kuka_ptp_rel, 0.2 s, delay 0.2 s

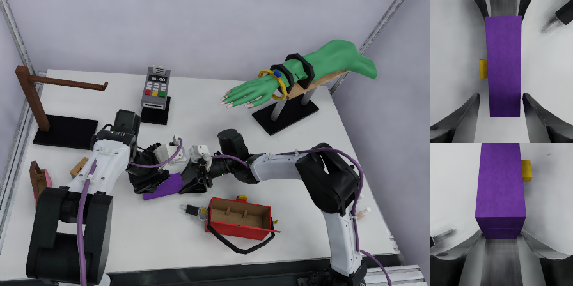R joints 36 130 73 21 -62 -31, 316 98 24, -20 94 -27, 98 21 -1, 36. L joints -10 91 60 -41 36 62, 301 181 81, 14 -61 -78, -98 -20 -3, 51. Camera -118 200 859, 56 -21 -80, -11 -98 18

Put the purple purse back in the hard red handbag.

R: GRIP(0.0)
L: PTP_REL {A1 -0.09, A2 0.22, A3 0.09, A4 -0.10, A5 0.02, A6 0.20}
L: GRIP(52.1)
